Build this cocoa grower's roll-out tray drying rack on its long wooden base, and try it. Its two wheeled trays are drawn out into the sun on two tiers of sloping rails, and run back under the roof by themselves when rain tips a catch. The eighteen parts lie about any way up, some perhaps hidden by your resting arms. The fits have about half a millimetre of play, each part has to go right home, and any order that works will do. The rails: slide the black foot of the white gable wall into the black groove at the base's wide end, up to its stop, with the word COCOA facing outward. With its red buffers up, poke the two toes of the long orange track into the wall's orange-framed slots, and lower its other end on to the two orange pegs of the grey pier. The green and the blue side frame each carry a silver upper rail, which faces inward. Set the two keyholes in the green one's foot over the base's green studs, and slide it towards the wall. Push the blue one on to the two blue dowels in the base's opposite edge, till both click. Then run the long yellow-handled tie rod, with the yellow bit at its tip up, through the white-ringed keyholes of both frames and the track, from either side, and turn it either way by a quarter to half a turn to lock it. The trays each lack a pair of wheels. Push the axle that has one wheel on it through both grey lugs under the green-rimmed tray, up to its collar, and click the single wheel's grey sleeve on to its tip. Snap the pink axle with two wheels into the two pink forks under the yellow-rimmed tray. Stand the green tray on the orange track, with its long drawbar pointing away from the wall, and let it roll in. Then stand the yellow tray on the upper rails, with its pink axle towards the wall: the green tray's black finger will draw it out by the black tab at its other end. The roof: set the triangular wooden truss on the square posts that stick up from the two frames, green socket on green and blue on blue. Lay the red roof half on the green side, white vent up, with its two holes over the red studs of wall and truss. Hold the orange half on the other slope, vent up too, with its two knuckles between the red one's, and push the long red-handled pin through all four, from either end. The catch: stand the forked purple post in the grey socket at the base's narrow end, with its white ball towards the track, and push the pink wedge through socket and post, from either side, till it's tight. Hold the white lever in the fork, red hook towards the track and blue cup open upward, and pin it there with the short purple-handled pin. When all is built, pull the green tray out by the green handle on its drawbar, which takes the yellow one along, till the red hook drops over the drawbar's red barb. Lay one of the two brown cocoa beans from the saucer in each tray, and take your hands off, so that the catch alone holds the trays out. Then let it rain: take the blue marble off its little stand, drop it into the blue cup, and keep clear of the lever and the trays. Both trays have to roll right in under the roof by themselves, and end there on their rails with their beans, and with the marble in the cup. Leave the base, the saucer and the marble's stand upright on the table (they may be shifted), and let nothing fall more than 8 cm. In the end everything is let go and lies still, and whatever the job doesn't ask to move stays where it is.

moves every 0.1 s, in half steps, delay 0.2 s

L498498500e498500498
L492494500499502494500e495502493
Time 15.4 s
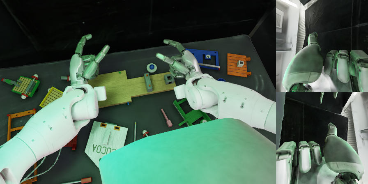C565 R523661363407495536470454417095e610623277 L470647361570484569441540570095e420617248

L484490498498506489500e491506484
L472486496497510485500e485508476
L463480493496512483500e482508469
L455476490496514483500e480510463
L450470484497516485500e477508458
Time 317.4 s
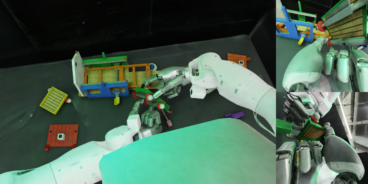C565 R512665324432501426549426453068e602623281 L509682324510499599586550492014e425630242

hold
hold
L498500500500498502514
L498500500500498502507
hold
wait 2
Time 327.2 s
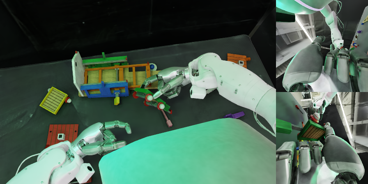C565 R512666324432502426549426453068e602623281 L492654285595476481529551581035e407621209

L508506494520516527500
L508506494520516527495
L508506494519518525495
L508506494519518525500
L510506494520518527500
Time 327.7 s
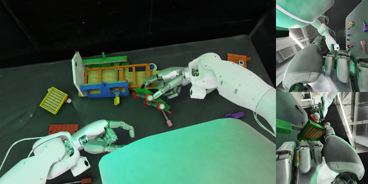C565 R512666324432502426549426453068e602623281 L495656283594505465529543585031e405618212

L510508494520518527500
L510508494521520525500
L510508492519520525500
L512508492519520525500
L512508494521520523500
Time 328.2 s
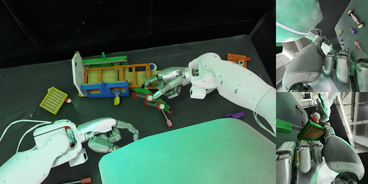C565 R512666324432502426549426453068e602623281 L497659281581535453535535587030e405617216

L512508494521520523500
L514510493521520523500
L514510493521520523500
L513512495521522523500
L515512495522522521500
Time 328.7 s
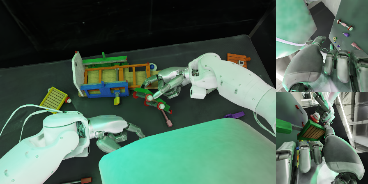C565 R512666324432502426549426453068e602623281 L500661279561561449544527585030e406617221

L518512494520522521500
L518514494520522521500
L518516494522522521500
L520516494522522521500
L520516494520522519500
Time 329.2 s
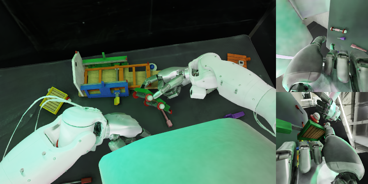C565 R512666324432502426549426453068e602623281 L504665277536581453556522580030e409618228

L520518494521522517500
L515512495514516511500
L515510495510514510500
L517516496513516513500
L517514496514516511500
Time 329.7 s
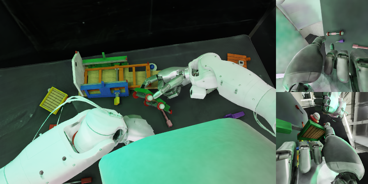C565 R512666324432502426549426453068e602623281 L509670276515592463567519572030e413619235

L517516498512516511500
L519518496514516511500
L521518497514516511500
L513512497509510506500
L513512499507508506500
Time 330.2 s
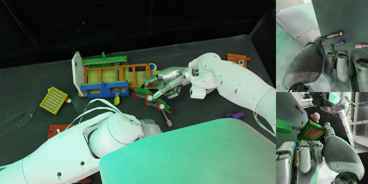C565 R512666324432502426549426453068e602623281 L514675275498597475575518563030e418620243

L516518500506512508500e518492531
L521520499508514508500e523488536
L520518501510512509500
L515514499507508506500
L514514501503506505500
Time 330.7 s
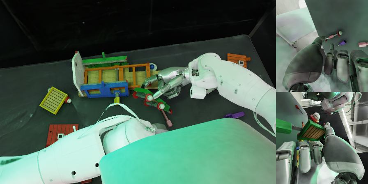C565 R512666324432502426549426453068e602623281 L517679274490598482580519557030e422620248

L514516501503506505500e518488527
L515514499503506505500e518482529
L514512503503506505500
L514512501501504504500
L510512500502504502500
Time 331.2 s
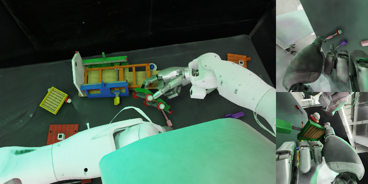C565 R512666324432502426549426453068e602623281 L521683275484598486582521553030e427618254

L510510500502504502500
L510510500502504502500e514486520
L508508500e514482522
L504504501502502502500
L504506501
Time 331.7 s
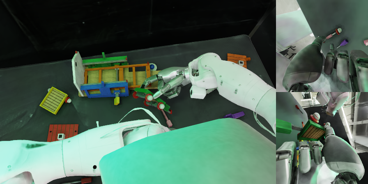C565 R512666324432502426549426453068e602623281 L523686275481597488583523551030e431618258

L504508501
L502508498
L502506498
L502506500
L502506500
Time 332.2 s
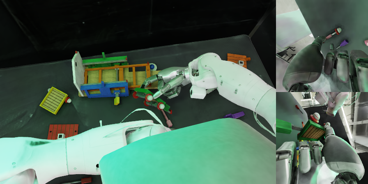C565 R512666324432502426549426453068e602623281 L524688275480597488583524550030e432617259

L502508498e506492508
L502508498e506492510
L502506500
L504506501
L504506501
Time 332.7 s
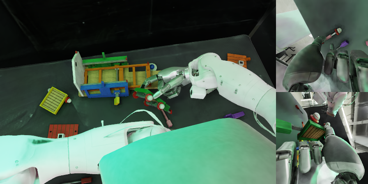C565 R512666324432502426549426453068e602623281 L524690275480597488583523550030e433616260

L502506498
L502506498
hold
hold
hold
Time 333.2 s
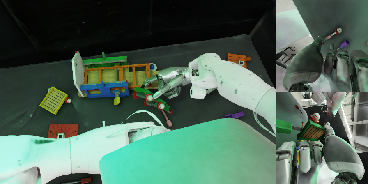C565 R512666324432502426549426453068e603623281 L525691275480597488583524550030e434617260

hold
R512496503
R523494507502500498490
R527494508
R527494508502500498490
R519496506
R519496508505500497490
